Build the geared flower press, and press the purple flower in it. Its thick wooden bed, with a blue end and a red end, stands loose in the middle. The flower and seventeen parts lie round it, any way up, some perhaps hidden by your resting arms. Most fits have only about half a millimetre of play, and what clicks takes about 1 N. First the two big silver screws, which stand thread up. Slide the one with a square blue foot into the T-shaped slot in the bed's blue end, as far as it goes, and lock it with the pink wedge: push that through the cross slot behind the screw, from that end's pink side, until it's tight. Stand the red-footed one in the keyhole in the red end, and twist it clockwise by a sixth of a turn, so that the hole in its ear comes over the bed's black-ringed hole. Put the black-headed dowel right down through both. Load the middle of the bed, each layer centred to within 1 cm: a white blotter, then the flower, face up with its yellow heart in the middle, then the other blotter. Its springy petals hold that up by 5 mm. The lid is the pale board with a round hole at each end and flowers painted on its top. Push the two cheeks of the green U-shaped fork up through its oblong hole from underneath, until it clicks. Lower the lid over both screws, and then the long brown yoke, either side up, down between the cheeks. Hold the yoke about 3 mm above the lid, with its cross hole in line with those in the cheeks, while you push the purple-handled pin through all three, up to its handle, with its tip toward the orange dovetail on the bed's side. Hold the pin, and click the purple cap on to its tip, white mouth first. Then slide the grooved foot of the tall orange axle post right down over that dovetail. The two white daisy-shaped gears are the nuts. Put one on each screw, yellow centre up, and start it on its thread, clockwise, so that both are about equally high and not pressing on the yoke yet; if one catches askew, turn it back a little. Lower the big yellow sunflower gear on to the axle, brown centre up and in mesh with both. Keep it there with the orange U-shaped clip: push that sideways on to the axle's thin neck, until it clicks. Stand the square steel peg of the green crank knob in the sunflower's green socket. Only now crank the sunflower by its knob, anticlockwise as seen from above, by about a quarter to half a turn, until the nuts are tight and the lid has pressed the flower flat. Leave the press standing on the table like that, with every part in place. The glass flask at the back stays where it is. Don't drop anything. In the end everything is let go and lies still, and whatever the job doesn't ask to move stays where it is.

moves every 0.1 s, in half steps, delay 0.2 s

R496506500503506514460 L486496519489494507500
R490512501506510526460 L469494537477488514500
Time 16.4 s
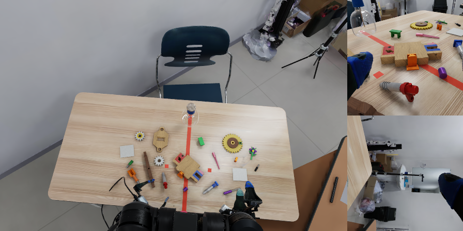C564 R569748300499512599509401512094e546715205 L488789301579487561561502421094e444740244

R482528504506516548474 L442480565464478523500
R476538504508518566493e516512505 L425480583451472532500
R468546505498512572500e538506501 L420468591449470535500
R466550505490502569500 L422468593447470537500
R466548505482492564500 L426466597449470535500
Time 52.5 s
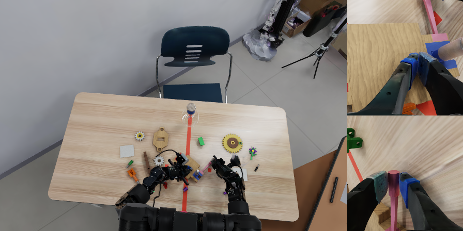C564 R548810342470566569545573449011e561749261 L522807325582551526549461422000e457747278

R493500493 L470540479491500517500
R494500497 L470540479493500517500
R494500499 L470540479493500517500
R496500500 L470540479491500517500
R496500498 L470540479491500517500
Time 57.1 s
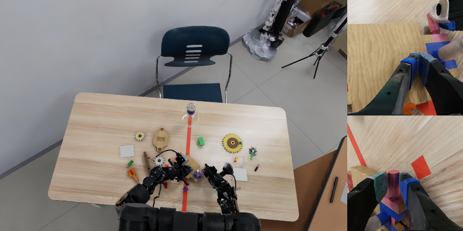C564 R539809333472565570546573450011e556749249 L522807324582551526549461422000e457747278

R487502489 L468540481491500517500
R485504487 L470540481493500517500
R485504489 L470540481493500517500
R483506487 L470540481493500517500
R478508484 L470540481491500517500
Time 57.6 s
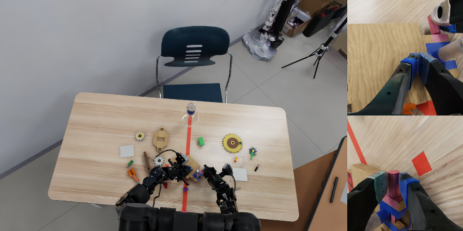C564 R538809332473565571547573451011e556749248 L522807324582551526549461422000e457747278

R478510484 L470540481491500517500
R481508486 L470540481491500517500
R481508486498496504490 L470540481491500517500
R481508488498496504490 L470540481491500517500
R481508488496496504490 L468540481494500519500
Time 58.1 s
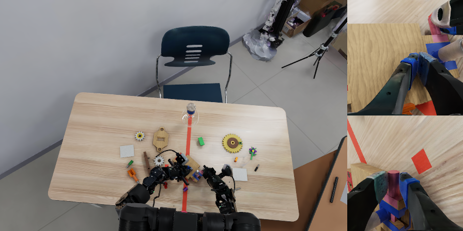C564 R537809331474564572547574451011e555749248 L522807324582551526549461422000e457747278

R481508488494496505490 L470540481494500519500
R481508488496496504490 L470540481491500517500
R481508488496496504490 L470540481491500517500
R481508488494496505490 L470540481491500517500
R493506495494496503490 L470540481493500517500
R506502503494496503490 L470540481493500517500
R506502501496496502516 L470540481491500517500
R506502501498500502516 L470540481491500517500
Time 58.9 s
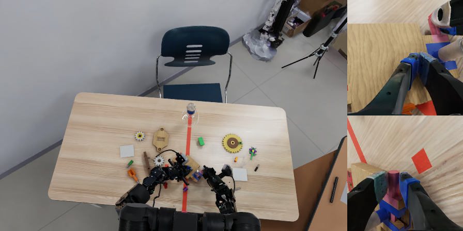C564 R537809331473565571547574451011e555749248 L522807324582551526549461422000e457747278

R506500503500502500512 L470540481491500517500
R512500505 L470540481491500517500
R512502505 L470540481491500517500
R512502505 L470540481492500519500
R510502503 L470540481494500519500
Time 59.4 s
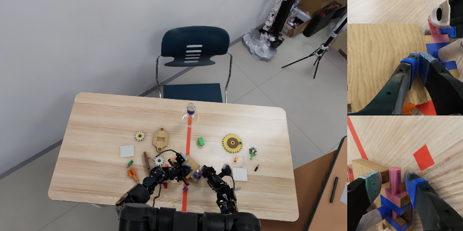C564 R536809331470564570545575451025e556749248 L522807324582551526549461422000e457747278

R508502501 L470540481493500517500
R506502501 L470540481493500517500
R509486493 L477524484493500513500
R511468485500498496500 L485506489495500508500
R521450486505490490500 L483490491496500504500
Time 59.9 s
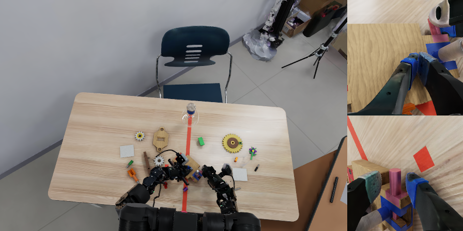C564 R537809331471566569546573449025e557749247 L522807324582552526549461422000e456747278

R532436499511484483500 L484474497498496500500
R549434506513476471524 L474464496494486501500
R557436505513466463524 L463462491488480505500e453486472
R565434510514460455513 L448474479479468512540e450484462
R572434516516456450500 L440480475471458517540
